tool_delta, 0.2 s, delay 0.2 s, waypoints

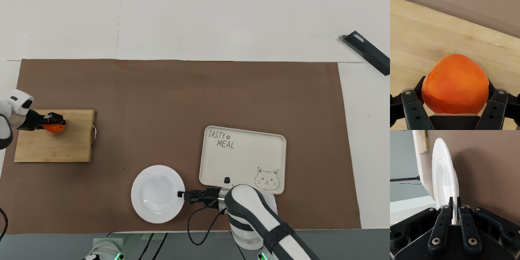R -41 691 -157, -89 46 1, 46 89 -2, 9. L -596 712 129, 1 100 1, 95 -1 30, 71. Camera 757, 2 99 15, 100 -2 0

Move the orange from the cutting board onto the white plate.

R493482478506501499491 L500500448500499501460
